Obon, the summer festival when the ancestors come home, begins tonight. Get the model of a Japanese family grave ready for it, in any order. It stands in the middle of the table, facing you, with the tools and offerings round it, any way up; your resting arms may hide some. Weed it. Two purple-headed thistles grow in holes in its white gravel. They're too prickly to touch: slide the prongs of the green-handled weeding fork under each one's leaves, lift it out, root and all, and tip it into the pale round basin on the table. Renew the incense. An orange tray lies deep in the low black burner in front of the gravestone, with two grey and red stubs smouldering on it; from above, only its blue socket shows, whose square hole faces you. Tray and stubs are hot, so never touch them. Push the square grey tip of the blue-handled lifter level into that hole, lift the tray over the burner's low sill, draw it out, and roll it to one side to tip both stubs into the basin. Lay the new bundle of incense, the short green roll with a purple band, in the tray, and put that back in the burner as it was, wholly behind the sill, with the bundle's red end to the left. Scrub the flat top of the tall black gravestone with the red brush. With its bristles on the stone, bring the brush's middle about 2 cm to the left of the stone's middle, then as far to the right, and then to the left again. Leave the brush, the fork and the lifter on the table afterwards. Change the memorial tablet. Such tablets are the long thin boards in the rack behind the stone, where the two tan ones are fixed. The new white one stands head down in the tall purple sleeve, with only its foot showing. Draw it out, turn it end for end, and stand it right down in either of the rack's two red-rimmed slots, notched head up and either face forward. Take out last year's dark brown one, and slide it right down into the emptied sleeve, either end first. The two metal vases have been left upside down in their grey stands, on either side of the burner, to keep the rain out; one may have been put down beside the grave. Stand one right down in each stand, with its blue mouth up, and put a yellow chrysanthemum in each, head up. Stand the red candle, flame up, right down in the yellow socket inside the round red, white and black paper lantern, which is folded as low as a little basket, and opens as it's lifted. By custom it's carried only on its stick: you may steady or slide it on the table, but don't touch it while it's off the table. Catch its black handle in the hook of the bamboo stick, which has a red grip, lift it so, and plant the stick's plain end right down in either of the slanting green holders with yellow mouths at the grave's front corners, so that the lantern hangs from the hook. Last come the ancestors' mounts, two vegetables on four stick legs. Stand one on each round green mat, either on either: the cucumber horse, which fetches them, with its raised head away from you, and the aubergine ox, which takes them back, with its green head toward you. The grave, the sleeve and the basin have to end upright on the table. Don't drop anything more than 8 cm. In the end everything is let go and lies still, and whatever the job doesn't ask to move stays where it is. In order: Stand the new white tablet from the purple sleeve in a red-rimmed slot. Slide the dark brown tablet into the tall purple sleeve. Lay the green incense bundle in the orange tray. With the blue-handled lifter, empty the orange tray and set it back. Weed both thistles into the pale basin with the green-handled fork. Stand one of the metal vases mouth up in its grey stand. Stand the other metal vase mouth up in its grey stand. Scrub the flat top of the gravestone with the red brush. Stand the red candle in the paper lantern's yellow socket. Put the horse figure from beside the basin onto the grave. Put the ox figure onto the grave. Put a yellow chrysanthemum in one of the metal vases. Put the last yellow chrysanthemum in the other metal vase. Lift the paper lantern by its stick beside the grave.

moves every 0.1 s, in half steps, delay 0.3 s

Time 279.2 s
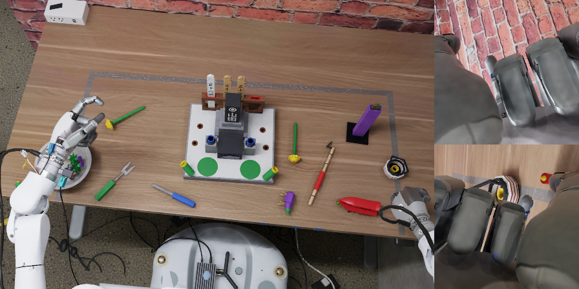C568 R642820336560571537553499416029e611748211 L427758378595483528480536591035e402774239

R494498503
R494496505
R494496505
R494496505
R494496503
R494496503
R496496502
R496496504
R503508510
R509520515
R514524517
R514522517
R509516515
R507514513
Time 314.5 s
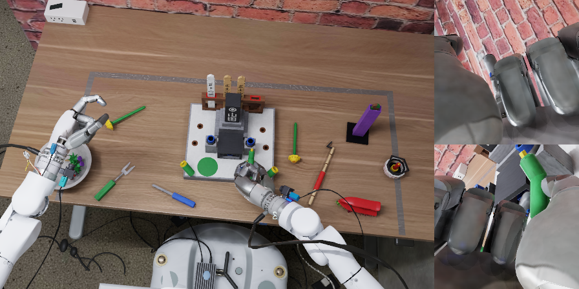C568 R526816364509536593600497491015e604768240 L430754376596492528474523594030e377743243

L491516507489500487500
Re507494505 L490514505489502487500e506514497
Re507494505 L492514505491502489500
L492508505495500492500
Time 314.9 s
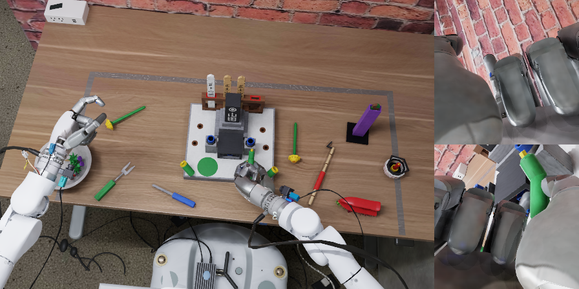C568 R526816364509536593600497491015e604768240 L428756377595485528478531592030e377745244

hold
hold
hold
hold
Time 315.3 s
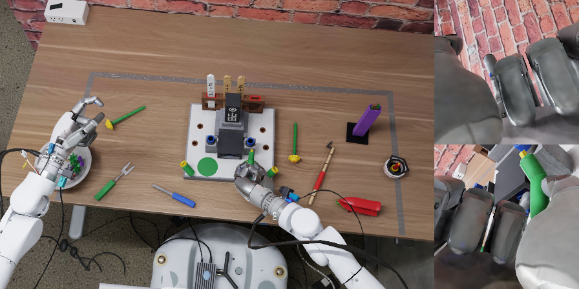C568 R526816363509536593600497491015e605768241 L427757377594482528480535592030e378746244

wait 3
R502508500
R502514498
R502518498
R500518496
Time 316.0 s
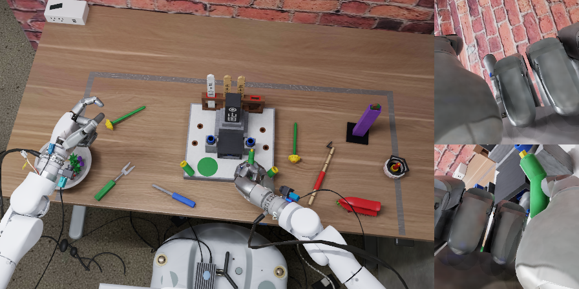C568 R526817364510535593600497491015e605768241 L427758377594482528480535591030e378746244

R500518496
R498514496
R498512496
R498512498
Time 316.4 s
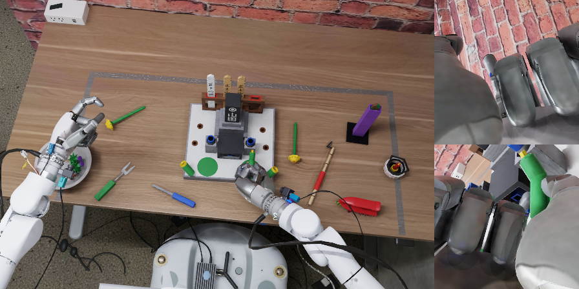C568 R527819364510535593600497491015e604768241 L427758377594482528480535591030e378746244

R498510498e505496506
R498506498e505496506
hold
hold
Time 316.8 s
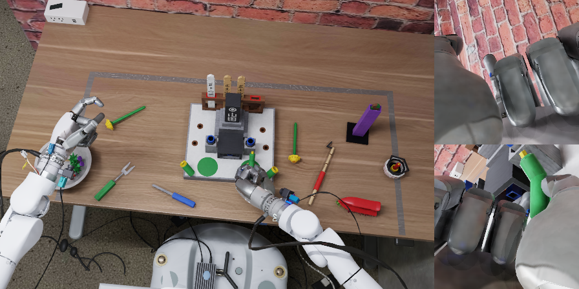C568 R527821363510535593600497491015e604768241 L427758377594482528480535591030e378746244

hold
R500502498498498500518
R500502498498498500518
R502500500500500500511
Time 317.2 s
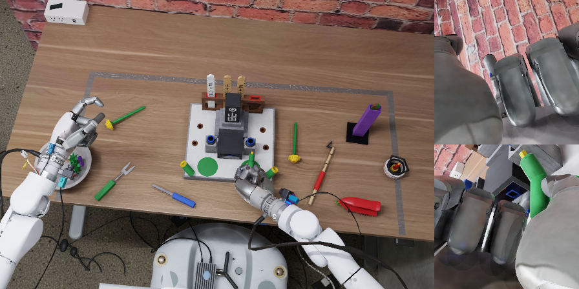C568 R526821363509536593600497491017e605768241 L427758377594482528480535591030e378746244

hold
hold
hold
hold
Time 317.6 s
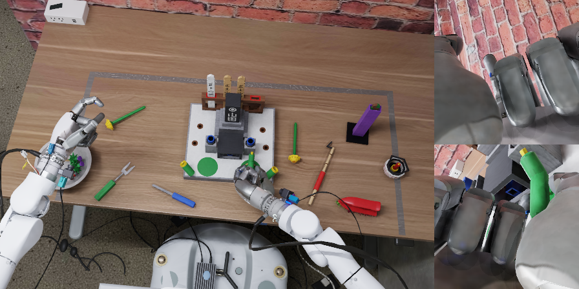C568 R526821363509536593600497492028e605767241 L427758377594482528480535591030e378746244

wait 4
R499494492
R498488484
R495480470
R494476462
R494472456
R494470454
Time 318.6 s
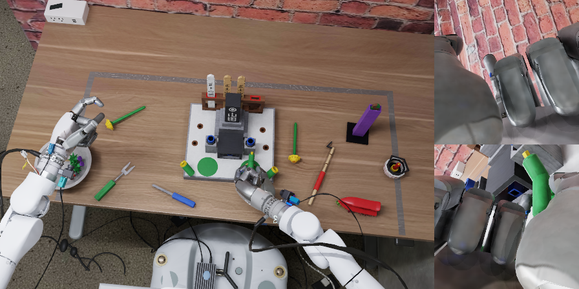C568 R527819361509535593600497491028e606766239 L427758377594482528480535591030e378746244

R521468466488500503500
R550468479476500506500
R566464496478500504500e545434506
R566464498478502504500e541434506
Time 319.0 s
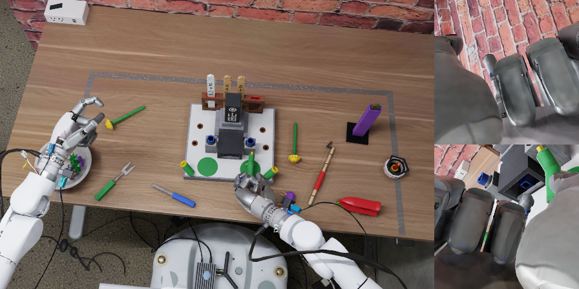C568 R527814353508540591600499491028e611760236 L427758377594482528480535591030e378746244

R568468492474502506500
R558472495480502504500
R564478496478502504505
R567480490471502507505
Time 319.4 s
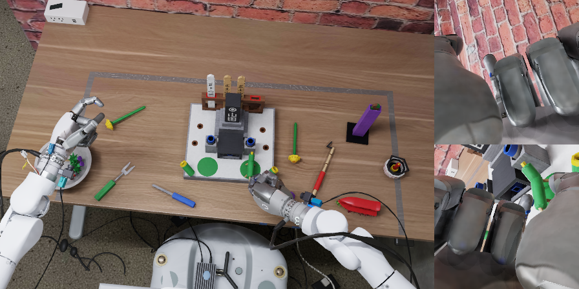C568 R539807351506556583599503490028e617749236 L427758377594482528480535591030e378746244

R554482501480502504500
R552484501478504504500e503496514
R553486491469502509500e504496524
R560478500469504511500
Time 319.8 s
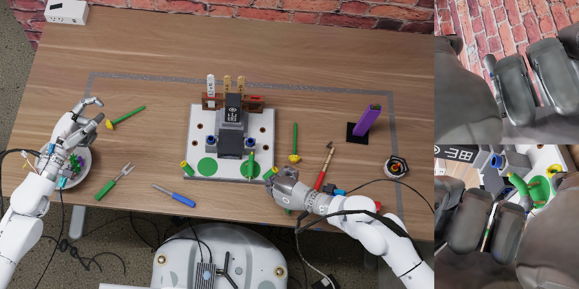C568 R551803349504571571599506488032e621742238 L427758377594482528480535591030e378746244

R561482504469506509500
R552494499467504509506
R544500498465504509506e502496560
R536508499465504509505e496512565
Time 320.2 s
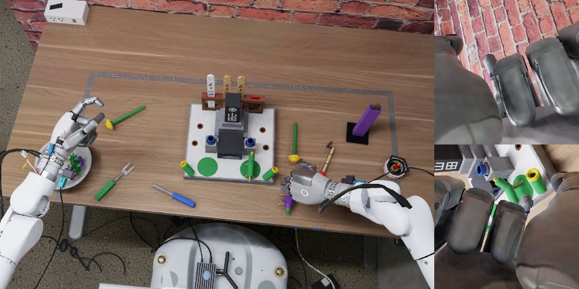C568 R560801347499586552598511484033e622739245 L427758377594482528480535591030e378746244

R520506504467504513500
R513512505467502511500
R504520504467502511500
R490526505467504513500
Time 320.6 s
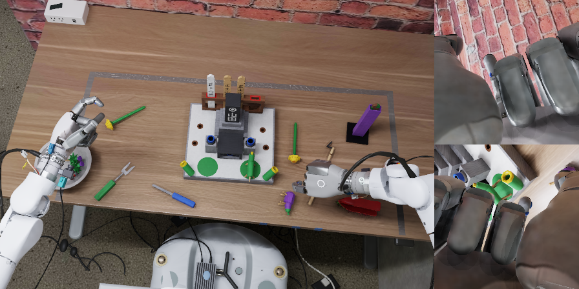C568 R567805344493596528597513478038e621739257 L427758377594482528480535591030e378746244

R482532506465504513500e479506578
R472542505467502513500e477496580
R476542504471502509500
R480532502478502506500
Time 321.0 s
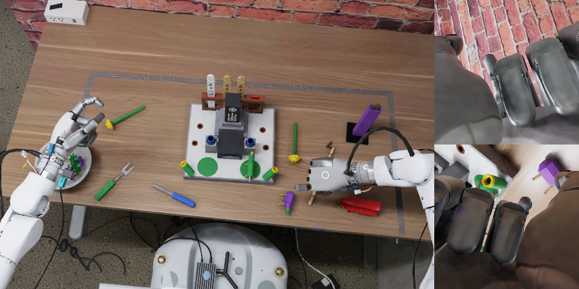C568 R566811344486599507595515473038e618742269 L427758377594482528480535591030e378746244

R478522502484500505500
R482520502486500505500
R482520502488500503500
R486516501490500503500
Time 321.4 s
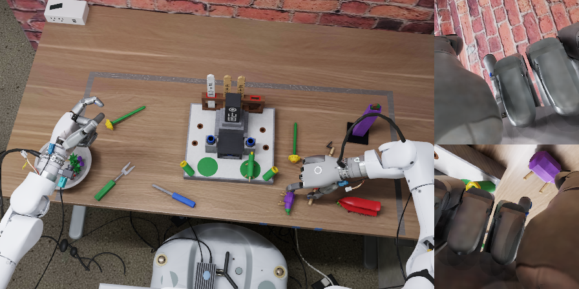C568 R562818344481598491594515470038e614742280 L427758377594482528480535591030e378746244

R488510501492500503500e492486525
R490510499492500503500e494484523
R496512500494500501500
R494512503494502501500
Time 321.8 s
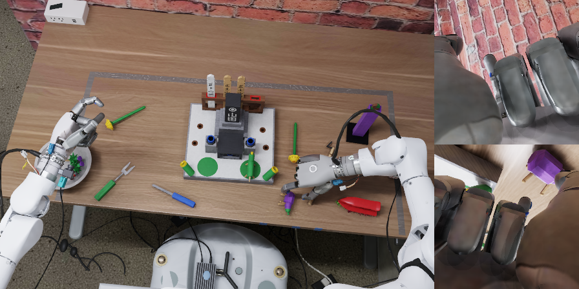C568 R558822344478596483593516468038e611742286 L427758377594482528480535591030e378746244

R490508503494500503500
R494504501e495488515
R496500500e503486508
hold
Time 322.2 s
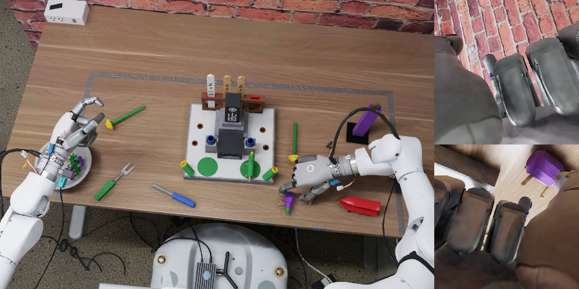C568 R557824344477595480593516467038e610741289 L427758377594482528480535591030e378746244

R504498502
hold
hold
R500512498
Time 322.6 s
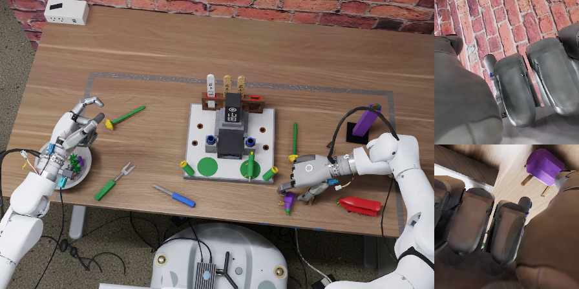C568 R557825344477595479593515467038e609740291 L427758377594482528480535591030e378746244

R498528496500498498500
R495536494
R491534493498496500500
R493526495e492492517
R493522495e495488515
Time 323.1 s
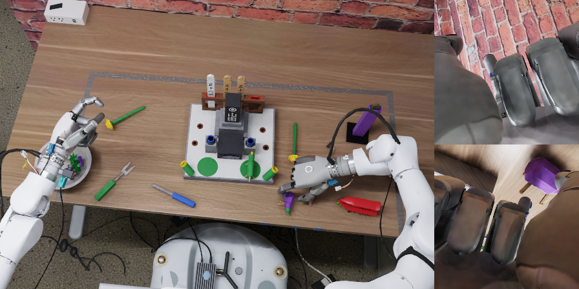C568 R557829344478595480594515468038e608741291 L427758377594482528480535591030e378746244

R502514498
R504512498
R498504500500498502495
R498502500500498502495
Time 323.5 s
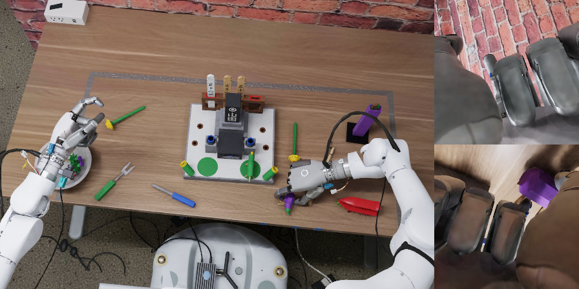C568 R556834343478595479594514469038e607741294 L427758377594482528480535591030e378746244

R498500500500500500489
R498500500500500500489
R498498500500500500489
R498498498500500500489
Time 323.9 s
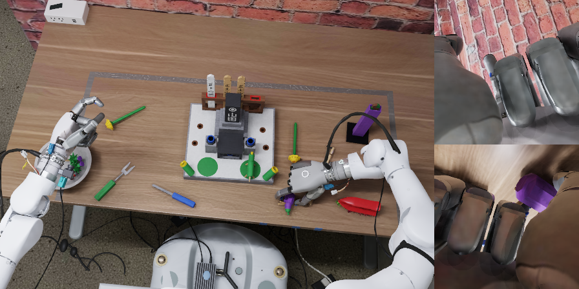C568 R556834343478595479594515470028e606741294 L427758377594482528480535591030e378746244

R498498498500500500489
R498500498500498500495
R498500498500498500495
R496482498500500502495
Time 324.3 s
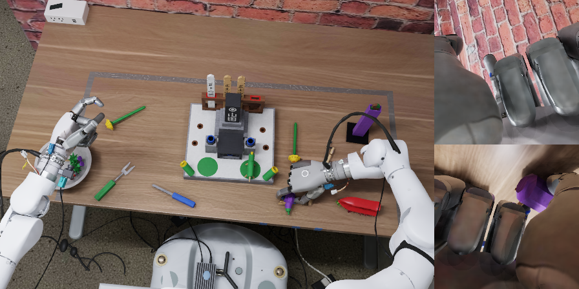C568 R557834343478595479594515469025e607741294 L427758377594482528480535591030e378746244

R498466498500500502505
R500448500
R498440502e524458496
R498458504e516466500
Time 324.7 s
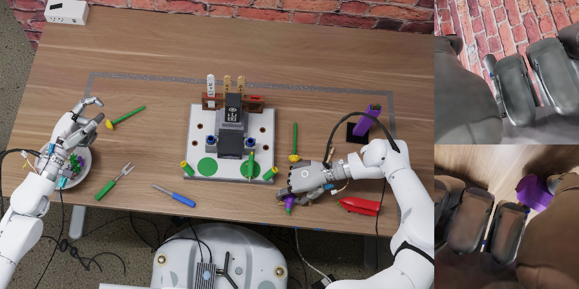C568 R556832342478595479594515470025e608739293 L427758377594482528480535591030e378746244

R506486501
hold
hold
hold
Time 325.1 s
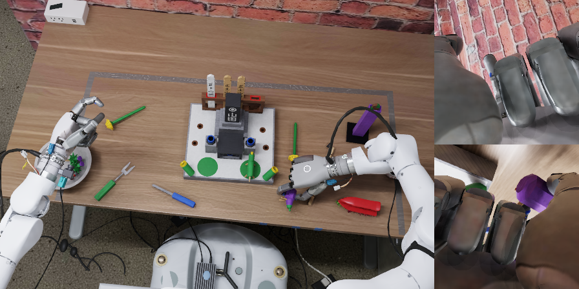C568 R556824343478595479594515470025e611735292 L427758377594482528480535591030e378746244

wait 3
R470494505505510506500
R441488512509518511500
R444492503507516511500
R450486501505514510500
R446472505507516511500
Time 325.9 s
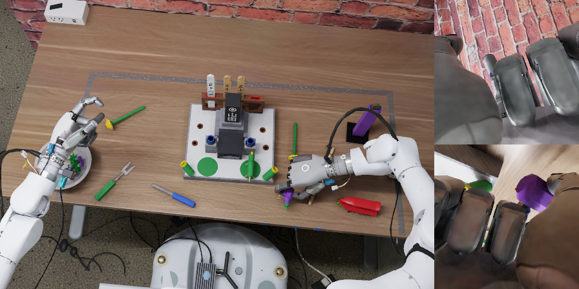C568 R549822345472595485591521463025e613735288 L427758377594482528480535591030e378746244

R444464507509516511500
R450462505507516509500
R450456505505514510500
R450452507505514510500
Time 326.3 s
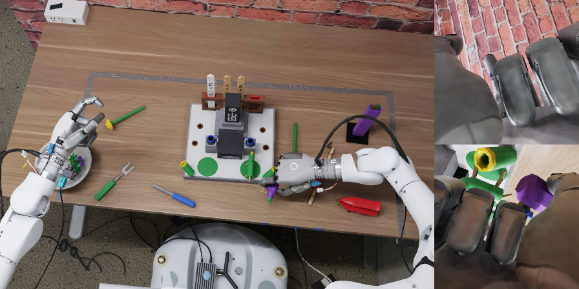C568 R540817347464593493585529456025e617735282 L427758377594482528480535591030e378746244

R451450509507514509500
R451450509507514509500
R451448509505514510500
R453450509505514510500 L529500489492500501500
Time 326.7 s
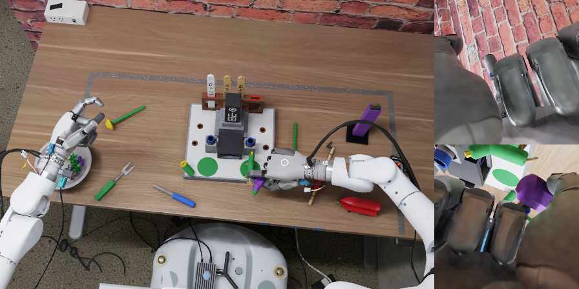C568 R528806350457590503576538447025e620733275 L427758377594482528480535591030e378746243

R455450510505516512500 L556502479486500499500
R455452510505516512500 L576502471482502498500
R470468505503510506500 L554502479488502499500
R470470505503510506500 L554502477490502499505
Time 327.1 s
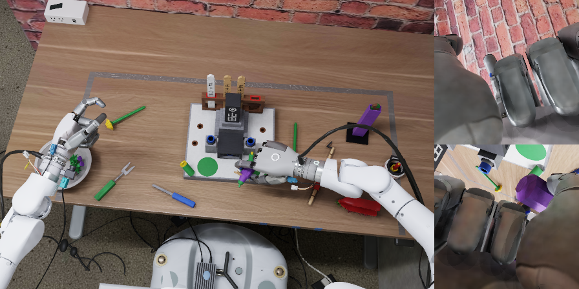C568 R519795353451586512566546441025e622732271 L433758376594483530479541589030e377744242

R465464513503516510500 L562506476488500499505
R457458512503518512500 L576506471486502499500
R470474503501512508500 L554502479490502499500
R474480502501512508500 L552504479490502499500
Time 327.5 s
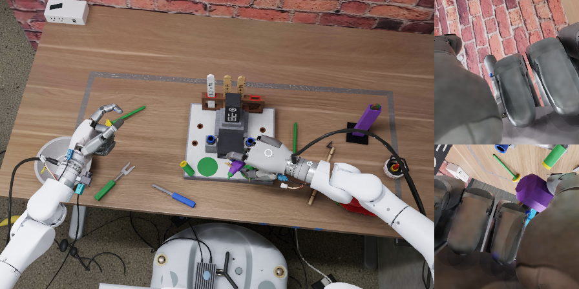C568 R513788356448583519557551436025e622732269 L445759371594485531480549585034e376741239

R475480510503518508500 L560510478488500499500
R469476511503520510500e495526488 L576510471488502499500
R474484502501512508500e495526490 L556508477492502499500
R480492498499512508500 L556508479492502499500e503510508
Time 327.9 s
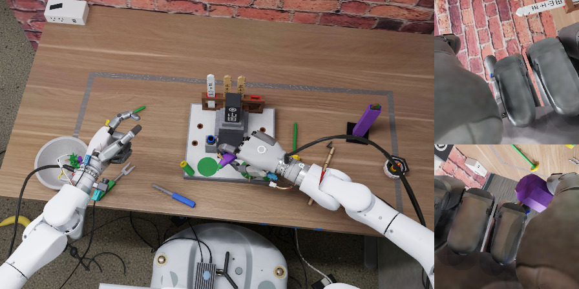C568 R509783359446580526548555431025e622733268 L454760368594487532479555581034e376739239

R486496503499518508500 L562512478490500499500
R482494504501520508500 L576512473488502497500
R486496499501514506500 L554508479492504497500
R491502493499514506500 L554510479492504499506
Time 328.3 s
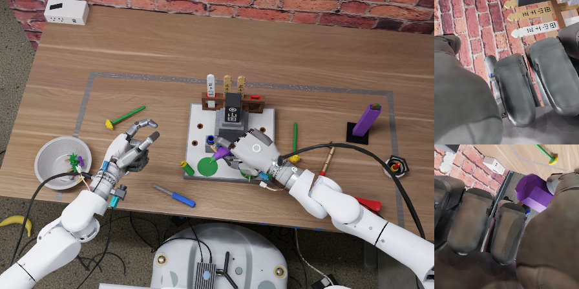C568 R506780361445577534537558427025e621737266 L465763364594489534479560577034e376740241

R500504496499518506500 L560516478488500499506
R499506494497520508500 L576518471488502497500
R497506492497514506500 L554510479492502499500
R505504487497514506500 L554516481492502499500
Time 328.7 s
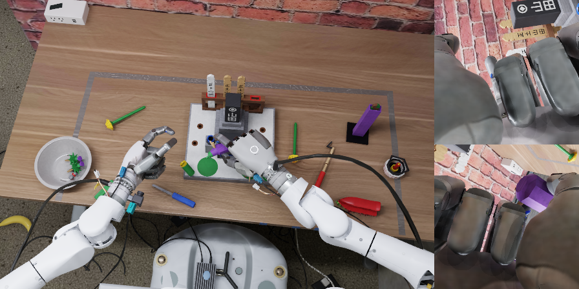C568 R505779362447574541525560424025e620741265 L475766360594491534480566572038e376742245

R515502489499518506500 L560522480488502499500e522550518
R517502486498520504500e492530475 L568524473486502497500e530560515
R509504485496514504500e492528479 L550510481492502497500
R510502483496512504500 L541512486494502497500
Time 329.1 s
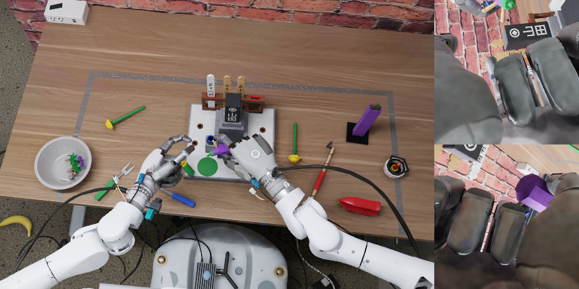C568 R507779361450572547513560421025e619745263 L486770356594493534481572567039e378747250

R517500486498512502500 L535516489494500499500
R515498487498512502500 L533518489492500499500
R511500489498510502500 L527512489494500499500
R507500489498506502500 L521508492496500498500
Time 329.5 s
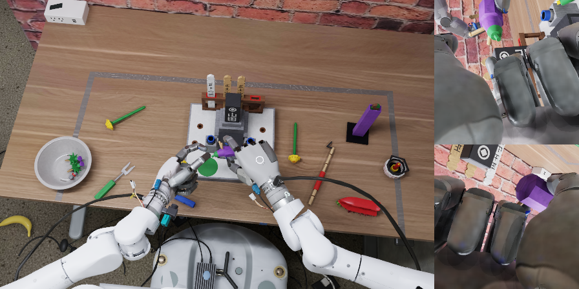C568 R510779359453572552504560420025e618748259 L495774354594494535482576563039e382756252

R505500491498504502500 L517508492
R505502493498504502500 L516508495496500498500
R505500493498506500500 L514510495
R505500493 L512508497496500500500
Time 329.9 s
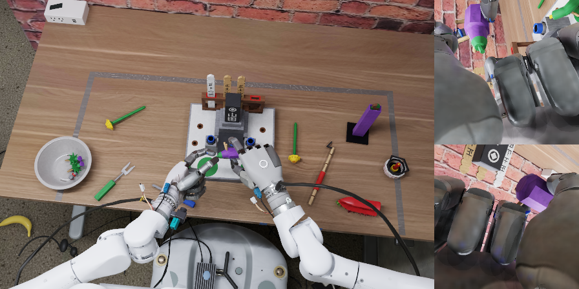C568 R513778358455571554498560420025e618749258 L499776352594494535483578560039e386761253

R503500492498504502500 L512508497e517520490
R504502496e497508488 L508504497e517518486
R500502496
hold
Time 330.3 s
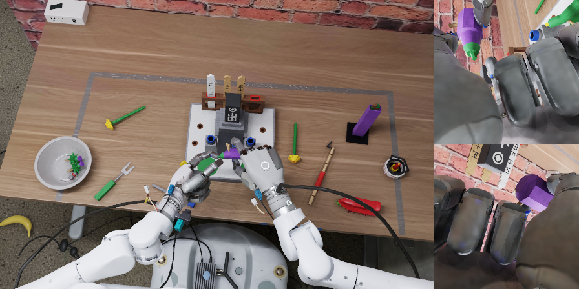C568 R514778357457572555495559420025e618750257 L502778351594495535483580558039e388764253

hold
hold
hold
hold
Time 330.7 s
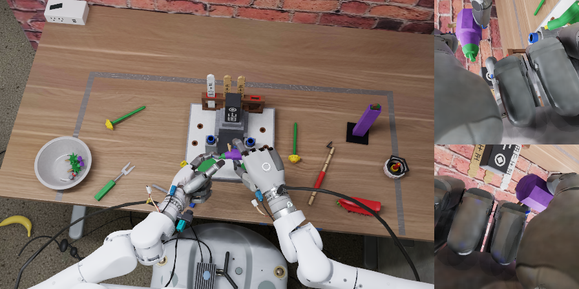C568 R514778357457572555495559419025e617750256 L502778351594495535483580558039e390766252

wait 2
L515500507
L525500510502498498500
L523498508
L520502504
L519500506502500500500
L519500508e529526491
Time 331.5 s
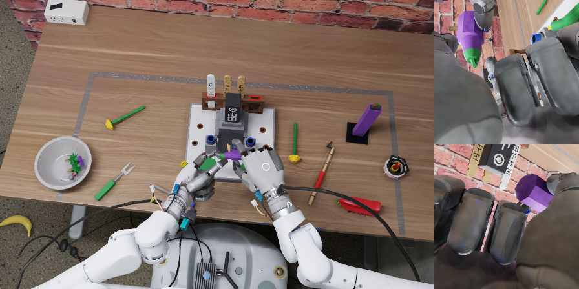C568 R514778356457572555495559419025e617750256 L506778352593494536483579559039e394769253

L513500505e527522485
L509500505502498498500
L509500505
L512502501
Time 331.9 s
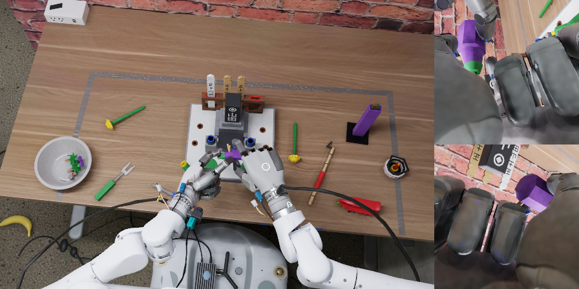C568 R514778356457572555495559419025e617750256 L508778354593493536483578560039e397773252

L512498503
L511498505
L506498503500500500495e515512493
L502500500500500500495e511508491
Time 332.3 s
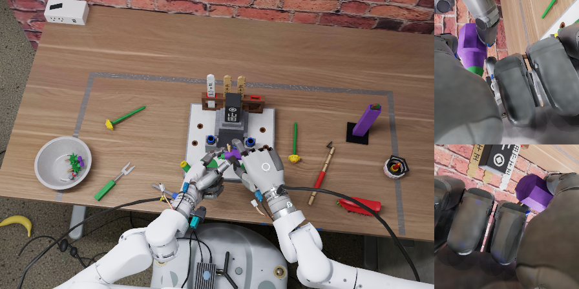C568 R514778356457572555495559419025e617750256 L510778354593493536483578560039e400775252

L500500500500500500489
L500500500500500500489
L500498500500500500489
L500498500500500500489
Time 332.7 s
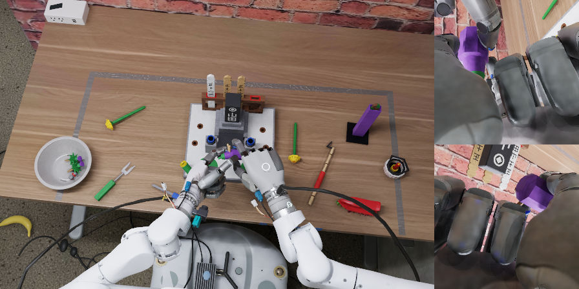C568 R514778356457572555495559419025e617750256 L511778354593493536483578560029e402776251

L500498500500500500495
L500498500500500500495
L500498500500500500495
L500500500500500500505
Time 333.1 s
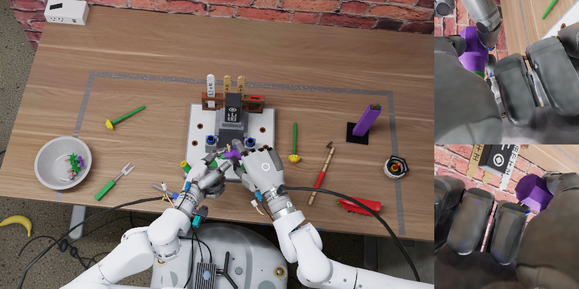C568 R514778356457572555495559419025e617750256 L511778354593493536483578560026e402776251

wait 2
R500500500500500500521
R500500500500500500521
R500500500500500500512
hold
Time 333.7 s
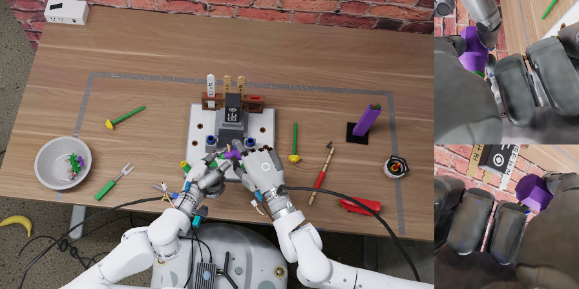C568 R514778356457572555495559419034e617750256 L511778354593493536483578560026e402776251

hold
hold
hold
R511482487
